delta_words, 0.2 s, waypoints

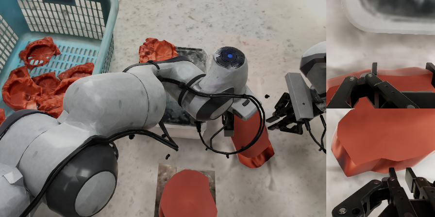R 330 904 420, -52 85 -4, -7 1 100, 20. L 201 926 437, 16 99 0, 5 0 100, 73. Camera 954, 0 89 46, 100 0 0

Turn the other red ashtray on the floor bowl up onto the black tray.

R left 4 down 3 away 3 tipleft 1 close 1 L right 11 up 6 near 12 tipnear 1 tipright 1 close 1
